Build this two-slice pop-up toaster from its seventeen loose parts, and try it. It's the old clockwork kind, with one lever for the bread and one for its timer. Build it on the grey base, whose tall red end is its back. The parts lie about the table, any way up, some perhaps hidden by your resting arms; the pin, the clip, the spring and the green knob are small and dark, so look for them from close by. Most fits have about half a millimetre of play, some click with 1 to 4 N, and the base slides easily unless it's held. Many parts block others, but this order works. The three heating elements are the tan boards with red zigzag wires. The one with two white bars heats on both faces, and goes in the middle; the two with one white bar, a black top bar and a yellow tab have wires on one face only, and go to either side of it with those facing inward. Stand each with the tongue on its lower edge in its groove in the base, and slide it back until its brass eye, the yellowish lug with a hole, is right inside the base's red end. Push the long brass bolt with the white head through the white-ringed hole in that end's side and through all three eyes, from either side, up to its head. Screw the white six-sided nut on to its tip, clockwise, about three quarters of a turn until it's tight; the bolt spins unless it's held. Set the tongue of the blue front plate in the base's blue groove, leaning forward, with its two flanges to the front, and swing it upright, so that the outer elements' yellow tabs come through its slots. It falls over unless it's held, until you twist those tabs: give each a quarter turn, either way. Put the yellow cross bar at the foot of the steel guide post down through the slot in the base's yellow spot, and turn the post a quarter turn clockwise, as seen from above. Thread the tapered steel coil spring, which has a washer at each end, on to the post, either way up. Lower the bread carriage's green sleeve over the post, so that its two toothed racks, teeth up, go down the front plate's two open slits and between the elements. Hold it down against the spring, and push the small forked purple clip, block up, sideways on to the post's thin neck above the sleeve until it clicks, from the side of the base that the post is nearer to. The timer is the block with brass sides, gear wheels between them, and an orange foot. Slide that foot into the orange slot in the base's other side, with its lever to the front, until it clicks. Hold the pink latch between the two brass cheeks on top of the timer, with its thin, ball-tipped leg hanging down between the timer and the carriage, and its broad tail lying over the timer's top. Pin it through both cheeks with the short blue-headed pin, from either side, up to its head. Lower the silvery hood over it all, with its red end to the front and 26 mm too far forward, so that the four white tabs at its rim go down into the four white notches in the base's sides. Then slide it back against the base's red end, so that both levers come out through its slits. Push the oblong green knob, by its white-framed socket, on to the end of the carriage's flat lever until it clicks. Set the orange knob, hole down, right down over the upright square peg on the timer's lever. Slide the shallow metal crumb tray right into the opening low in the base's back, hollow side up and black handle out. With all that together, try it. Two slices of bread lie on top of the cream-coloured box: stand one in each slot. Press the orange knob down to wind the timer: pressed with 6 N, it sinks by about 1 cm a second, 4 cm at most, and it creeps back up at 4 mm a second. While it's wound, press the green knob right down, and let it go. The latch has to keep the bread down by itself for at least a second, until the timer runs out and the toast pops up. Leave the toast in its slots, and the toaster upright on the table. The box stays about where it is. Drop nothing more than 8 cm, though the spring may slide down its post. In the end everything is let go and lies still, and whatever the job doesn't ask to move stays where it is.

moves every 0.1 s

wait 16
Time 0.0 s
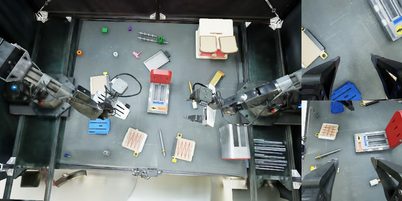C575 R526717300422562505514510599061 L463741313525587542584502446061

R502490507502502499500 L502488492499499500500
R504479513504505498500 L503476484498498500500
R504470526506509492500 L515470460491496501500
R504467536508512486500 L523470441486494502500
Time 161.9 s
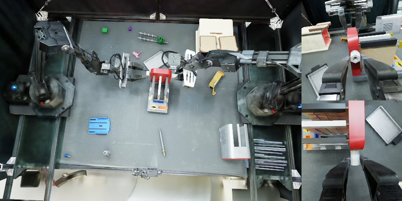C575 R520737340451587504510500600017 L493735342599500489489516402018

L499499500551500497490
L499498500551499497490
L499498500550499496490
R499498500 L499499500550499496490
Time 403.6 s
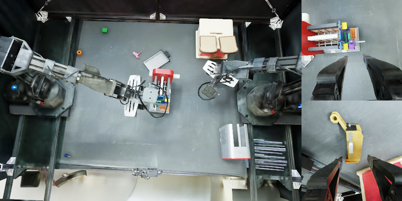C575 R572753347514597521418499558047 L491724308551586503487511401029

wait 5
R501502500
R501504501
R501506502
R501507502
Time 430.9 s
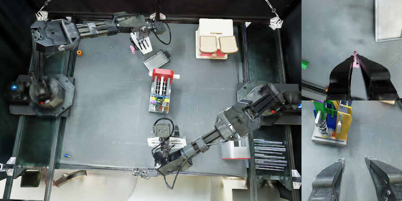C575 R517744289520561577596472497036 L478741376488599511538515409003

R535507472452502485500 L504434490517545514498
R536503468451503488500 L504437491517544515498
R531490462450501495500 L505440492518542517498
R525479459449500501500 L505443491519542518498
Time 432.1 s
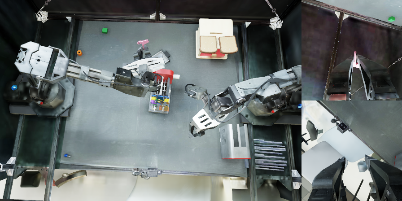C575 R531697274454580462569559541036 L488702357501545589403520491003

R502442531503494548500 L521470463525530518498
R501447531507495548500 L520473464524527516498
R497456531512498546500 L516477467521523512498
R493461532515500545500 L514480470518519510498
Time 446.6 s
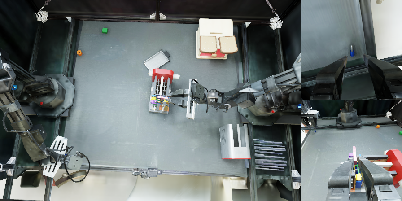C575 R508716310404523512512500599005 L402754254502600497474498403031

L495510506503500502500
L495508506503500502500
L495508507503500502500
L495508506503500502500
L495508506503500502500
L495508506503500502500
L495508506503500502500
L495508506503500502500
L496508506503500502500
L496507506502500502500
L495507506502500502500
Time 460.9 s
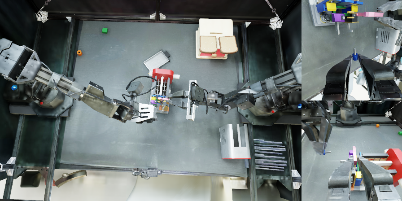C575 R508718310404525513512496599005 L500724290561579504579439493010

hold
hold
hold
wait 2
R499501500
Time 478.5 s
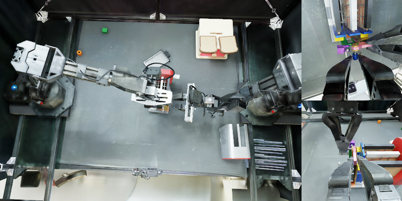C575 R508728310404523513512497599005 L502729304526597499596474487010

L500500502
L500500502
L500500502
L500500502
L500500502
L500500502
L500500502
L500500502
L499500502
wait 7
L500499502
L501500503
L500500504
L501499505
L501500507
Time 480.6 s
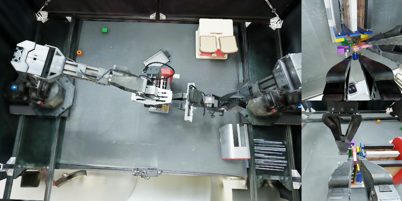C575 R508728311404524513513497599005 L502729305526597499596474487010

R501500498 L501500507
L501500508
L501500510
R500500498 L501500509
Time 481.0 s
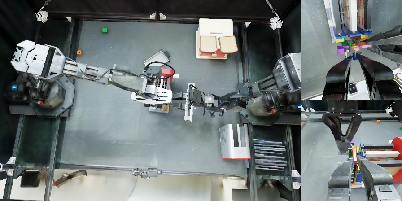C575 R508728311404524514513497599005 L502729305526597499596474486010

R500500497 L501500508
R500500497 L501499508
R500500497 L501500508
R500500497 L501500508
R500500497 L501499508
R500500497 L501499508
R500500497 L501499508
R500500497 L501499508
R500500497 L501499508
R500500497 L502500507
R500500497 L501500506
R500499496 L501500506
R500500497 L502500507
R500500497 L502500507
R500500497 L502500507
R500500497 L502500506
R500500497 L502500506
R500499497 L502500506
R500500497 L502500506
R500500497 L501500506
R501497495 L501500506
R501495493500498501496 L501500507
R501494493 L501500507
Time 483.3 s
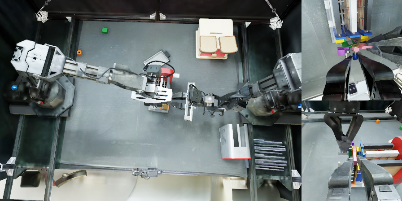C575 R508728311404524514513497599005 L502729307526597499596474487010

R501494493 L500500507
R501495495
R502495497
R502495499 L500500502
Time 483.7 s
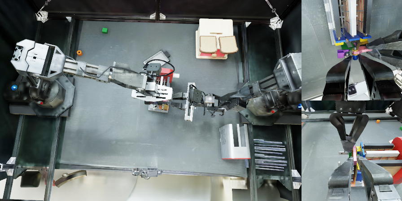C575 R508728311404524513513496599005 L503729307526596499596474487010

R501495500500499502496 L499500502
R501495499
R501496499
R501498498
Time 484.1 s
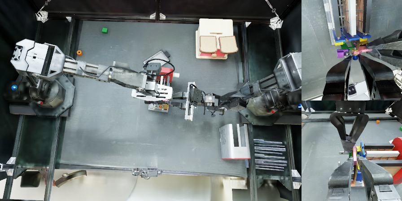C575 R508728311404524513513496599005 L503729308527596499596473488010

R501500498500500500496
R501501498 L499502500
R501502497 L499502500
R501502497
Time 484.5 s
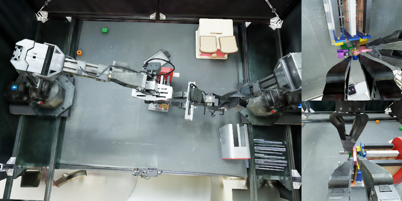C575 R508728312404523514514497599005 L503729308527596499596473488010

R501501496 L498502499
R501502496 L499501498
R501501496 L499501498
R501502496 L499501498
R501502496 L498502498
R501501496 L498502498
R501501496 L499501498
R501502496 L499501498
R501501496 L499501498
R501502496 L499501498
R501501496 L499501498
R500501498 L500503498500501501514
R500500500 L501504498500501502507
R500500500500500500514 L500493498499500501500
R500499501500501500510 L499482496
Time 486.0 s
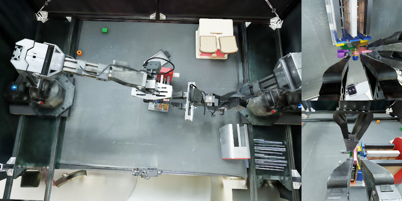C575 R508728311404524513512496599011 L502727310525597500596475488017

R500499501500501501506 L500484495499501499500
R507498501 L500482490499502498500
R513496501 L500482480499504498500
R514498501 L500484474498505498500
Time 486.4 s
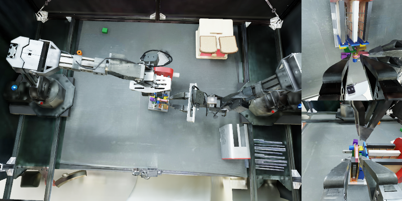C575 R510727309403522512512496599014 L501722315525597502596475491017

R514498502 L502491474498505498500
R513499504 L503496474498505499500
R513499505 L503497474498505499500
R511500505 L503497474498505499500
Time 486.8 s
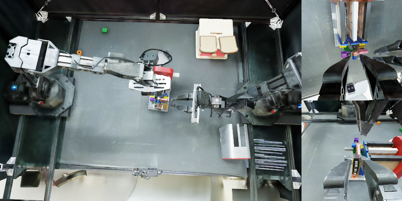C575 R514725308403522512511496599014 L500721315525597502596475491017

R508502506 L503498474498505499500
R505502507 L502500475498505499500
R503502507 L501501476498504499500
R503502506 L501502477498504500500
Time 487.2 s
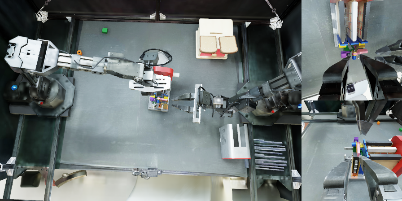C575 R515725308403522512511496599014 L501721315526597502596474491017

R502503508 L500503477498504500500
R502503510499503499500 L500503476498504500500
R502503509 L500502476498504500500
R503504510499503498500 L500502476498504500500
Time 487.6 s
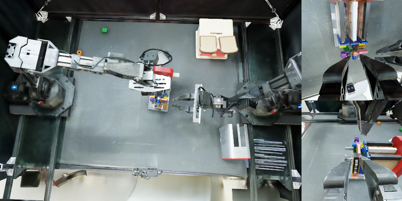C575 R515725308403522511511496599014 L501721315526597502596474491017

R503504510499503498500 L500502476498504500500
R502504510499503499500 L500502476498504500500
R502504510499503499500 L500502476498504500500
R502504511499503499500 L500502476498504500500
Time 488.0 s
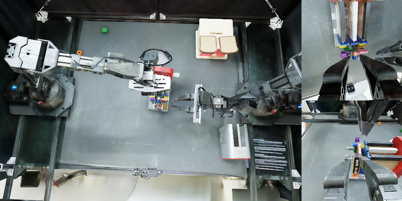C575 R515725307403522511510495599014 L501721315526597502596474491017

R502504511499504499500 L500502476498504500500
R502504511499504499500 L500502476498504500500
R502504510499504499500 L500502476498504500500
R502505510499503499500 L500502476498504500500
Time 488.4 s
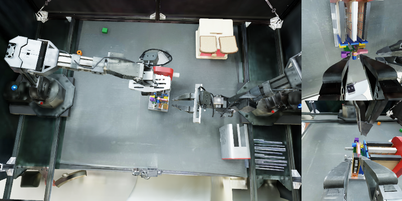C575 R515725308403522511510496599014 L501721315526597502596474491017

R502505509499503498500 L500502476498504500500
R503505510499503498500 L500502476498504500500
R503505510499504498500 L500502479499504500500
R502505511499504499500 L500502487
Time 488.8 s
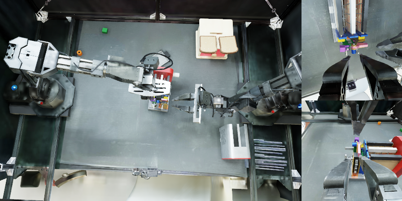C575 R515725308403522511510496599014 L500721310526596500596474488017

R502504510499504499500 L500502494
R502503509499503499500 L501503498
R502505509499503499500 L500502498
R502505509499503499500 L500502498
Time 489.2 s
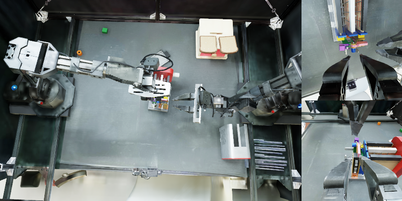C575 R515725308403522511510496599014 L500721309526596500596474487017

R502504509499503499500 L500503498
R502505509499503498500 L500502498
R502506510499503498500 L500502498
R502505510499504498500 L500503498
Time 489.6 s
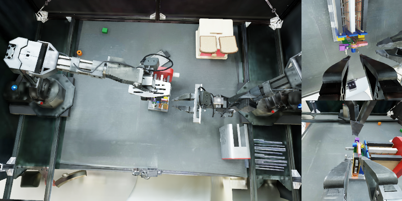C575 R515725308403522510510495599014 L500721309526596500596474487017

R502505511499504498500 L500503498
R502505510499504499500 L500502498
R502504509499503499500 L500502498
R502504509499503499500 L500502498
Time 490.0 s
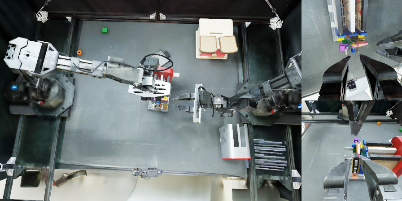C575 R515725308403522511510496599014 L501721309526596500596474487017

R502505509499503498500 L500502498
R502504509499503499500 L500502498
R502504510499503499500 L500501498
R502504510499503499500
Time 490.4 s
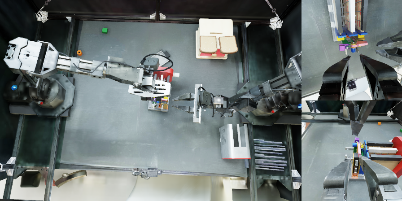C575 R515725308403522511510495599014 L501721309526596500596474487017

R502505510499504498500
R502505510498504498500 L500502499
R502505510499504499500 L500502500
R502503509499503499500
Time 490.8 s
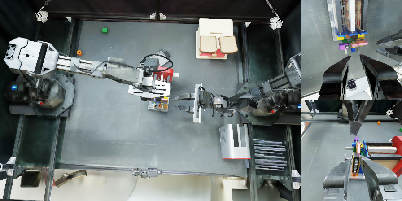C575 R515725308403522511510496599014 L500721309526596499596474487017

R502503509499503499500
R502504509499503499500 L500502500
R502504509499503499500 L500502500
R502504509499503499500
R502504510499504499500
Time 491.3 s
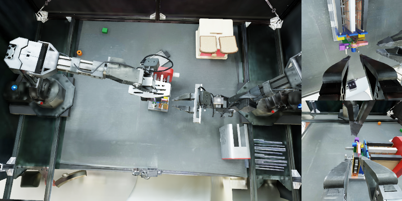C575 R515725308403522511510495599014 L500721309526597499596474487017

R502505510499504499500
R502504509499503499500
R502505509499503498500
R502505509499503498500
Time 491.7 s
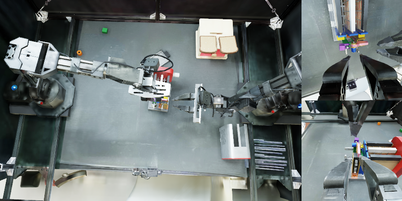C575 R515725308403522511510495599014 L500722309526597499596474487017

R502505509499503498500
R502504510499503499500
R502504510499504499500
R502504510499504499500
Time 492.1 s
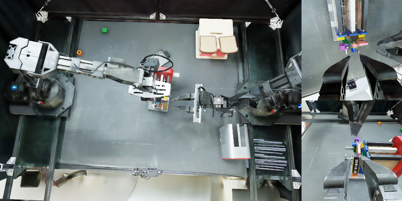C575 R515725308403522511510495599014 L500722309526597499596474487017

R502504510499504499500
R502504509499503499500
R502504509499503499500
R509496502495502498500
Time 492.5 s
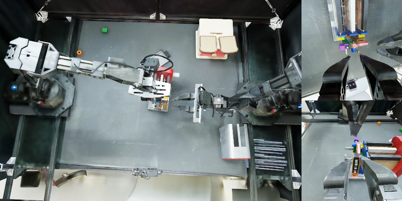C575 R515724308403522511511496599014 L500722309526597499596474487017

R516488496492501496500
R518484472481495493500
R518487451471490489500
R519491437464487484500
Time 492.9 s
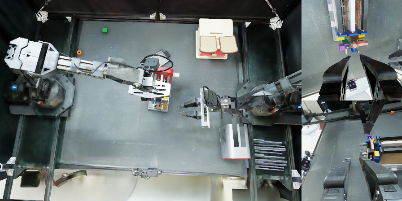C575 R520720299404529500504515599014 L500722309526597499596474487017

R517490431462486481500
R517492439467489479507
R518494448474491479507
R518494457479494480500
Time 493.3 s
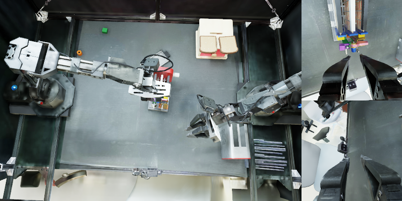C575 R527717276415544471499554584020 L500722309526597499596474487017

R518494462481495480500
R519495467483497479500
R521495471485499478500
R523495475487501477500
